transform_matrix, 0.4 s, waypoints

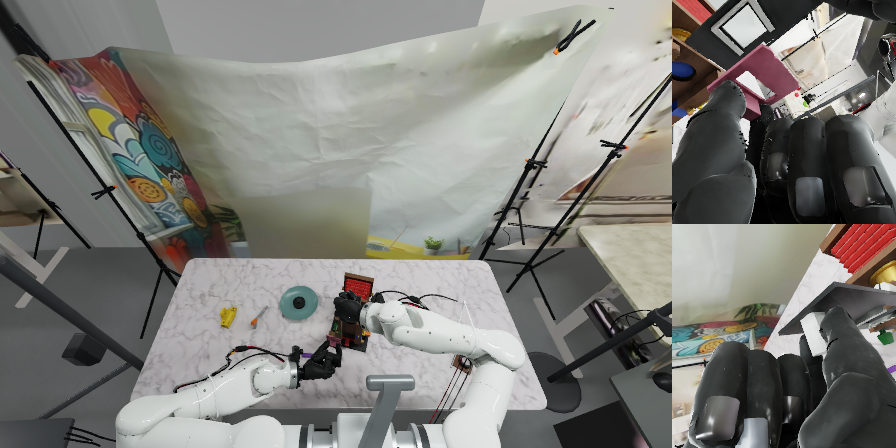R 418 12 399, 49 -14 -86, -25 -97 1, 14, tips 25 -142 204, 33 -148 187, 12 -122 113, 25 -126 115, 25 -115 98. L 316 66 286, 92 -32 -23, -32 -95 3, 19, tips -10 152 188, 0 168 192, -9 130 109, -4 127 98, 8 126 85. Camera -88 66 1320, 69 -1 -73, -1 -100 1
right matrix: 0.835 -0.254 0.489 0.418 -0.215 -0.967 -0.136 0.012 0.507 0.008 -0.862 0.399; gripper: 0.014; thumb: 0.025 -0.142 0.204; index: 0.033 -0.148 0.187; middle: 0.012 -0.122 0.113; ring: 0.025 -0.126 0.115; little: 0.025 -0.115 0.098
left matrix: 0.232 -0.323 0.918 0.316 -0.046 -0.946 -0.321 0.066 0.972 0.032 -0.234 0.286; gripper: 0.019; thumb: -0.010 0.152 0.188; index: 0.000 0.168 0.192; middle: -0.009 0.130 0.109; ring: -0.004 0.127 0.098; little: 0.008 0.126 0.085

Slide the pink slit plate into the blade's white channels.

right matrix: 0.833 -0.257 0.490 0.424 -0.210 -0.966 -0.150 0.010 0.512 0.022 -0.859 0.394; gripper: 0.000
left matrix: 0.229 -0.323 0.918 0.316 -0.045 -0.946 -0.322 0.066 0.972 0.032 -0.231 0.287; gripper: 0.000
